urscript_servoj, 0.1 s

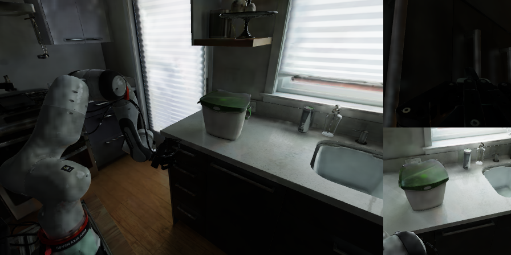R joints 32 38 -5 -121 -107 137 42, 584 168 -153, 71 -39 -58, -66 -11 -74, 0. Camera 23 -579 557, 61 66 -45, 73 -69 -2
servoj([0.5654, 0.6633, -0.0873, -2.1154, -1.8760, 2.3856, 0.7386])
rq_move(254)

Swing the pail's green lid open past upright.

servoj([0.6454, 0.4399, -0.0642, -2.3047, -1.7854, 2.2192, 0.7894])
rq_move(211)
